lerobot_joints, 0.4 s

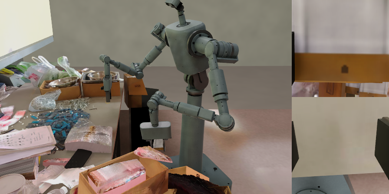R joints 144 -68 -103 -89 30 120 33, 499 -365 82, 0 1 -100, -33 -94 -1, 56. L joints -115 -52 129 -118 -51 95 65, 376 363 33, -20 -21 -96, -91 41 10, 57. Base. Head -6 55. Camera 874 1601 821, -30 -89 -34, -95 32 0
{"right_j1.pos": 143.8, "right_j2.pos": -68.4, "right_j3.pos": -102.7, "right_j4.pos": -88.6, "right_j5.pos": 29.7, "right_j6.pos": 119.9, "right_j7.pos": 32.7, "right_grip.pos": 63, "left_j1.pos": -114.5, "left_j2.pos": -51.5, "left_j3.pos": 129.1, "left_j4.pos": -117.7, "left_j5.pos": -51.3, "left_j6.pos": 95.0, "left_j7.pos": 65.1, "left_grip.pos": 65, "forward.pos": 0.0, "left.pos": 0.0, "turn_left.pos": 0.0, "pan.pos": -6.0, "tilt.pos": 54.9}

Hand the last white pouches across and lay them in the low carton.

{"right_j1.pos": 142.6, "right_j2.pos": -57.7, "right_j3.pos": -103.2, "right_j4.pos": -87.4, "right_j5.pos": 38.9, "right_j6.pos": 114.9, "right_j7.pos": 9.4, "right_grip.pos": 63, "left_j1.pos": -106.8, "left_j2.pos": -43.2, "left_j3.pos": 124.0, "left_j4.pos": -111.7, "left_j5.pos": -53.4, "left_j6.pos": 86.9, "left_j7.pos": 80.9, "left_grip.pos": 51, "forward.pos": 0.0, "left.pos": 0.0, "turn_left.pos": 0.0, "pan.pos": -5.9, "tilt.pos": 54.8}
